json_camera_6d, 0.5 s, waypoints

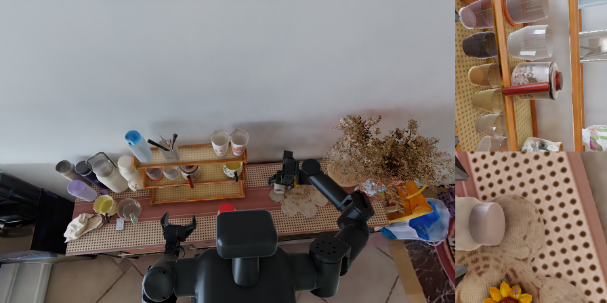R 275 182 1289, -3 50 86, 98 18 -7, 88. L -203 267 1072, 8 -73 68, 100 10 -1, 107. Camera 1490, 1 -44 -90
{"right": {"position": [0.275, 0.182, 1.289], "rotation": [0.191, -0.846, 0.497, 0.981, 0.180, -0.070], "gripper": 0.088}, "left": {"position": [-0.203, 0.267, 1.072], "rotation": [0.057, -0.679, -0.732, 0.995, 0.096, -0.012], "gripper": 0.107}}

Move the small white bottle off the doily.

{"right": {"position": [0.274, 0.187, 1.296], "rotation": [0.192, -0.846, 0.498, 0.981, 0.180, -0.073], "gripper": 0.044}, "left": {"position": [-0.203, 0.267, 1.072], "rotation": [0.057, -0.679, -0.732, 0.995, 0.096, -0.012], "gripper": 0.107}}
